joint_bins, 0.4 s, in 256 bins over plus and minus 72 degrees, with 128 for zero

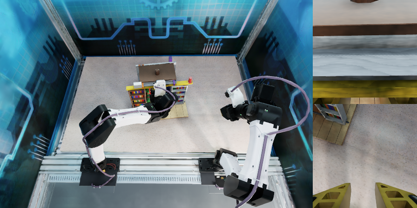R joints -20 54 68 -78 -23 -38, 200 -305 252, 52 24 -82, 42 -91 0, 23. L joints -57 106 66 3 -59 -31, 366 2 175, 95 11 -31, 11 -99 -1, 27. Camera -152 -7 942, 48 2 -88, 0 -100 -2

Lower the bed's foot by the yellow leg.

128 128 128 128 128 128 64 131 130 129 130 130 130 77
